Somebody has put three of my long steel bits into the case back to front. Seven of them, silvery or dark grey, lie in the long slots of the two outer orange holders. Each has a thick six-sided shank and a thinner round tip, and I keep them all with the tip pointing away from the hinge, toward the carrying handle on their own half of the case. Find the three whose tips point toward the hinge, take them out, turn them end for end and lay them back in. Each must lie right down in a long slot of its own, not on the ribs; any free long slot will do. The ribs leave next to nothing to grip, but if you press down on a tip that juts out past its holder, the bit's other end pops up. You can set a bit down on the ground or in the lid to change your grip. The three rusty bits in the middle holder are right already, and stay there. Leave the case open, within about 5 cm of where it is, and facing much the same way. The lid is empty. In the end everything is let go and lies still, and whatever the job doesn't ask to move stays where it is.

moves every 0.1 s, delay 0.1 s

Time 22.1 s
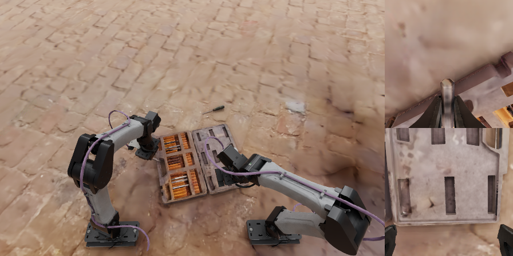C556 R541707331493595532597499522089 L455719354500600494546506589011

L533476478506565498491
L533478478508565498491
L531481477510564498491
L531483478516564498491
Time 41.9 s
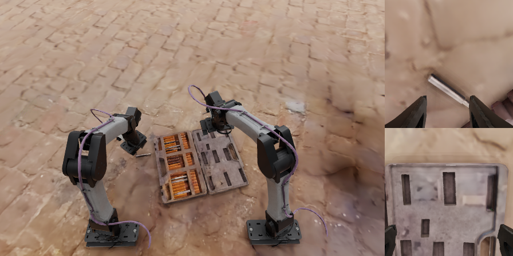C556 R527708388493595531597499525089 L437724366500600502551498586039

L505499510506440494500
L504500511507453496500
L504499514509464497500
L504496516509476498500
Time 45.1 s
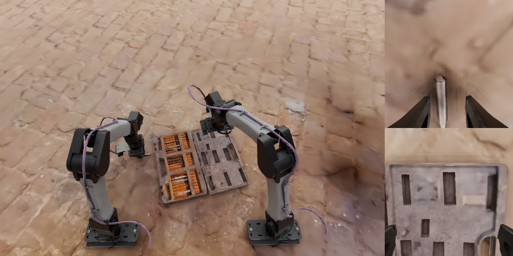C556 R527708388493595531597499525089 L438732366502600501480500598032

L501514490493499499500
L501513490494499499492
L501512490494499499492
L501510491495499499484
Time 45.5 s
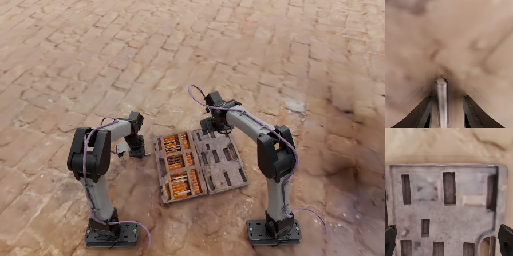C556 R527708388493595531597499525089 L438733365502600499480501598026

L501507492496499499485
L500507492496499500488
L499507492496500500492
L499507492496500500495
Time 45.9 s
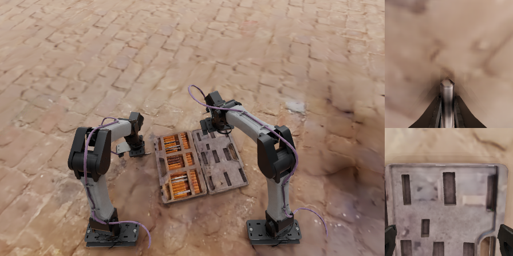C556 R527708388493595531597499525089 L438733365502600499480502598011

L499507492496500500495
L500499494499500499491
L501492497501500499491
L502479502506500498491
L503466507510501498491
L509456505511511498491
L516448506512521499491
L526451499508537501491
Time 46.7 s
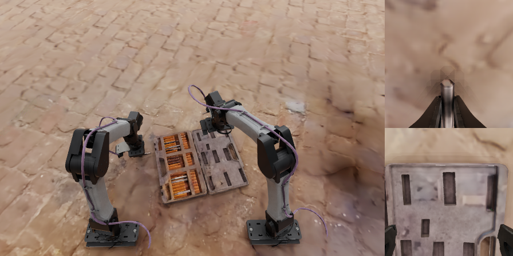C556 R527708388493595531597499525089 L439729364504600500482501598011

L532457492504549503491
L536461486502558503491
L535463482501564504491
L535466480503568503491
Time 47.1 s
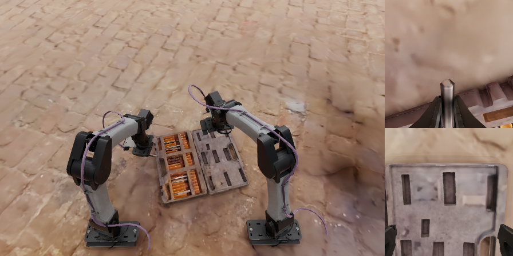C556 R527708388493595531597499525089 L450722359503600495527504596011

L535468481506570501491
L534471482508570499491
L533473484509568497491
L533476483514569498491
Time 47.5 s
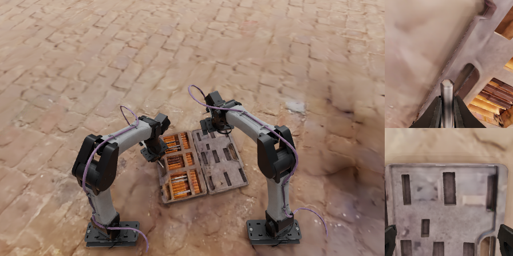C556 R527708388493595531597499525089 L463718350499600492581505558011

L534478481518571497491
L536479483523571496491
L540477491527569493491
L544478495530570488491
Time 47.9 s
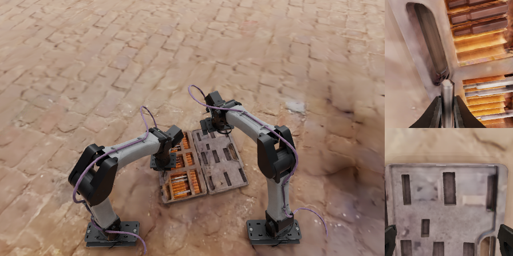C556 R527708388493595531597499525089 L473716338498600499600502493011

L547479496531571485491
L550481496530571480491
L554481497528570476491
L552483500524560476491
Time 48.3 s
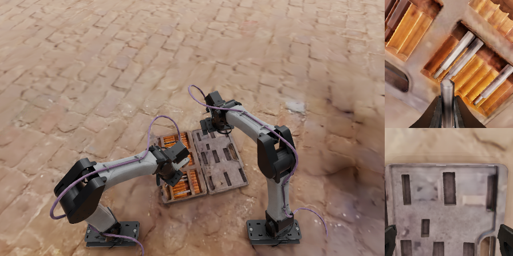C556 R527708388493595531597499525089 L481718329511599511573500432011

L550484503520551476491
L544486505516539479491
L537488506513529481491
L529492507510519486491
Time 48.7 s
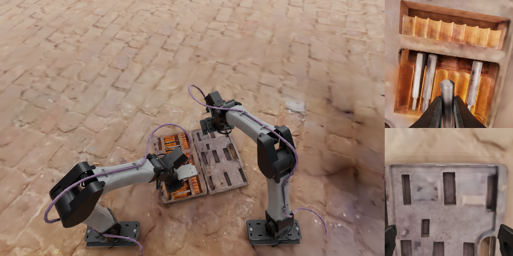C556 R527708388493595531597499525089 L489720326529595509536498407011

L521497507507512490491
L518496508506508492491
L516494509506506493491
L515490509507505492491
